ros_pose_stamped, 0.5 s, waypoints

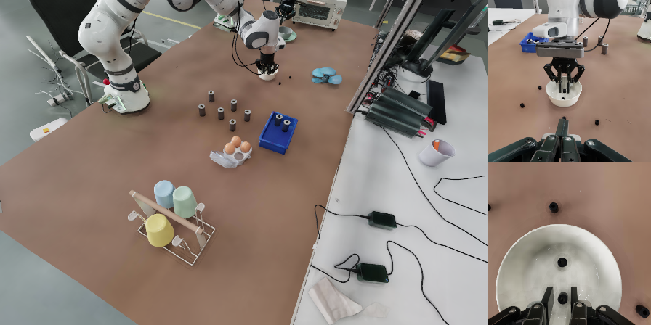R 466 38 22, -1 26 -97, 100 5 0, 24. L 421 308 201, 8 -86 -50, -100 -9 0, 0. Camera 832 -1083 769, -21 54 -82, 89 45 6
right_pose: {position: {x: 0.4663, y: 0.0380, z: 0.0221}, orientation: {x: -0.684, y: -0.718, z: -0.090, w: 0.093}}
right_gripper: {position: 0.0242}
left_pose: {position: {x: 0.4212, y: 0.3079, z: 0.2009}, orientation: {x: 0.640, y: -0.583, z: 0.369, w: 0.337}}
left_gripper: {position: 0.0002}

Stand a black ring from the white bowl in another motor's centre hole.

right_pose: {position: {x: 0.4674, y: 0.0383, z: 0.0227}, orientation: {x: -0.684, y: -0.718, z: -0.091, w: 0.093}}
right_gripper: {position: 0.0000}
left_pose: {position: {x: 0.4211, y: 0.3078, z: 0.2011}, orientation: {x: 0.640, y: -0.583, z: 0.369, w: 0.337}}
left_gripper: {position: 0.0004}
